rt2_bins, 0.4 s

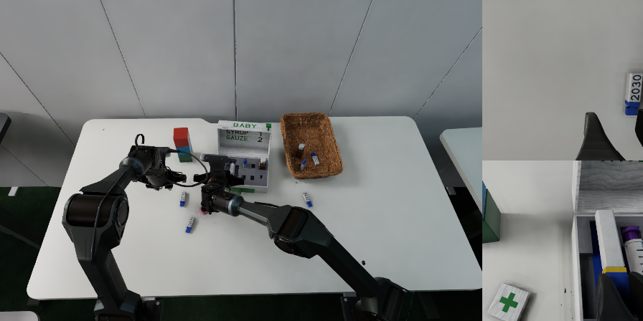R 445 89 72, 75 -8 -66, -11 -99 -1, 16. L 382 278 94, 14 -1 -99, -5 -100 0, 33. Camera -89 43 963, 55 -2 -84, -2 -100 1

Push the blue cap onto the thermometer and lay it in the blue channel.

0 129 127 120 128 128 126 255 128 128 128 128 128 128 168
